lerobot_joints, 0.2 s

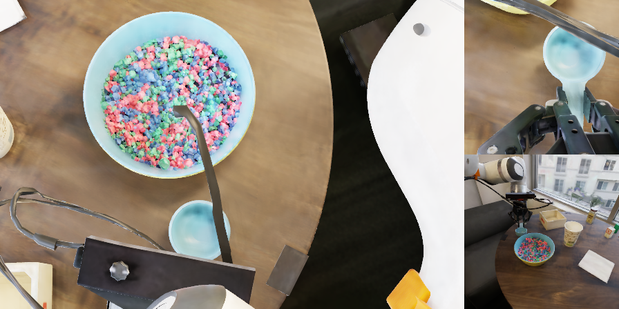R joints 16 40 15 -69 -25 83 -29, 604 201 45, -23 -42 -88, -87 49 -1, 21. Camera 571 235 816, -6 -18 -98, -95 31 0
{"j1.pos": 15.8, "j2.pos": 39.8, "j3.pos": 14.7, "j4.pos": -68.8, "j5.pos": -25.0, "j6.pos": 83.3, "j7.pos": -29.5, "grip.pos": 24}

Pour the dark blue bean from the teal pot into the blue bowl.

{"j1.pos": 16.6, "j2.pos": 42.4, "j3.pos": 14.5, "j4.pos": -67.9, "j5.pos": -25.8, "j6.pos": 83.5, "j7.pos": -29.9, "grip.pos": 0}
